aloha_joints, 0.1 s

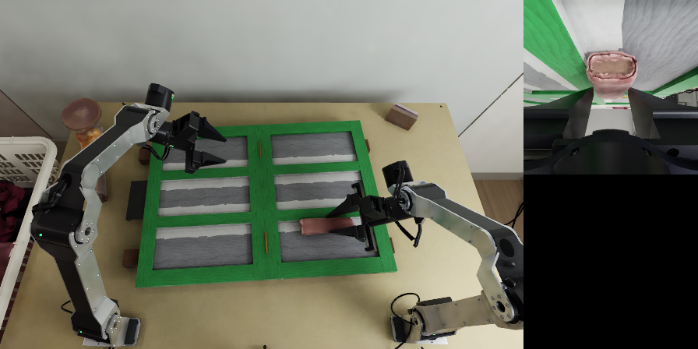R joints 10 92 44 -34 -56 -81, 235 -167 71, -5 82 -58, -100 -6 0, 38. L joints -10 119 93 -43 52 64, 412 111 133, 4 -82 -57, 100 4 0, 61. Camera -1 15 810, 45 -1 -89, 0 -100 1
[-0.176, 2.073, 1.617, -0.743, 0.916, 1.124, 0.69, 0.166, 1.604, 0.767, -0.594, -0.976, -1.414, 0.44]

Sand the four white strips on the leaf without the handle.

[-0.176, 2.073, 1.617, -0.743, 0.916, 1.124, 0.71, 0.230, 1.587, 0.753, -0.507, -0.958, -1.307, 0.00]
